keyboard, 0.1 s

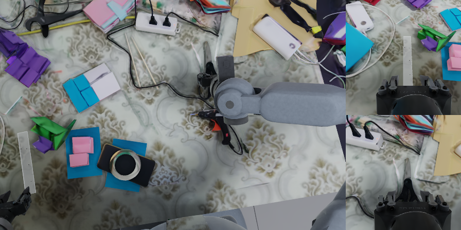R 119 1096 358, -7 86 50, 99 1 12, 58. L -426 1055 5, -10 87 49, 98 0 21, 51. Camera 1149, 0 98 20, 100 0 0

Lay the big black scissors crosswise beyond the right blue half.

R> f7 w5
